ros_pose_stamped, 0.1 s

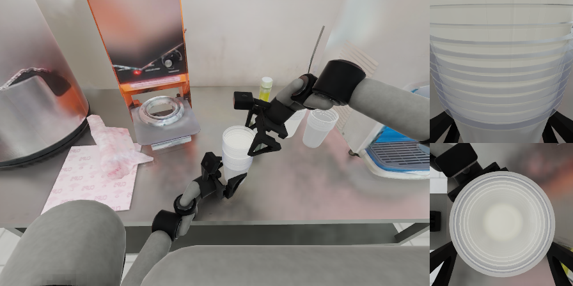R 454 -32 181, -1 50 -86, 100 0 -1, 89. L 453 -2 65, 57 -82 1, -82 -57 -1, 72. Base. Camera 63 60 575, 69 0 -72, 0 -100 0
right_pose: {position: {x: 0.4540, y: -0.0319, z: 0.1811}, orientation: {x: -0.684, y: -0.681, z: -0.180, w: 0.188}}
right_gripper: {position: 0.0887}
left_pose: {position: {x: 0.4535, y: -0.0020, z: 0.0648}, orientation: {x: 0.623, y: -0.330, z: 0.630, w: 0.326}}
left_gripper: {position: 0.0722}
base: {forward: 0.0000, left: 0.0000, turn_left: 0.000}

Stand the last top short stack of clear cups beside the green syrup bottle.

right_pose: {position: {x: 0.4553, y: -0.0184, z: 0.1775}, orientation: {x: -0.685, y: -0.681, z: -0.179, w: 0.188}}
right_gripper: {position: 0.0900}
left_pose: {position: {x: 0.4534, y: -0.0020, z: 0.0648}, orientation: {x: 0.623, y: -0.330, z: 0.630, w: 0.326}}
left_gripper: {position: 0.0673}
base: {forward: -0.0003, left: -0.0001, turn_left: 0.000}
